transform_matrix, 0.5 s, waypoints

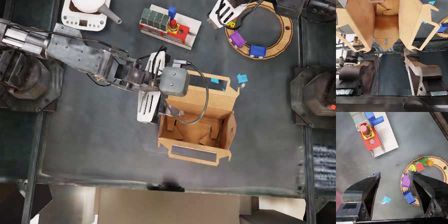R 184 -103 182, 23 25 -94, 77 -64 2, 50. L -98 -10 279, -10 -71 -69, 99 -14 0, 49. Camera -259 20 928, 20 0 -98, 6 -100 1
right matrix: 0.595 0.770 0.230 0.184 0.728 -0.637 0.252 -0.103 0.340 0.017 -0.940 0.182; gripper: 0.050
left matrix: 0.099 0.990 -0.098 -0.098 0.687 -0.139 -0.713 -0.010 -0.720 0.003 -0.694 0.279; gripper: 0.049

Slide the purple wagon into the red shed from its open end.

right matrix: 0.683 0.679 0.268 0.174 0.639 -0.734 0.229 -0.179 0.352 0.014 -0.936 0.151
left matrix: 0.096 0.991 -0.097 -0.098 0.688 -0.136 -0.713 -0.010 -0.719 0.001 -0.695 0.279; gripper: 0.050
